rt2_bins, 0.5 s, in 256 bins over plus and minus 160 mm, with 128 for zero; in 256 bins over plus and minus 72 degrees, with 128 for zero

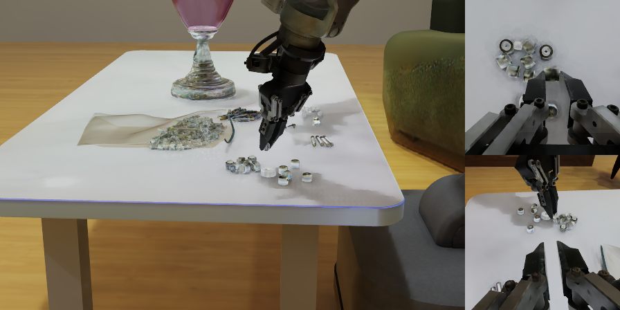R 260 84 115, 16 89 -43, 98 -10 16, 14. L 304 239 41, 28 -26 -92, -71 -70 -2, 14. Camera 286 1347 365, 6 -95 -30, -100 -7 0

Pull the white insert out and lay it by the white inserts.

0 129 138 123 128 128 128 218 114 91 153 117 104 76 255
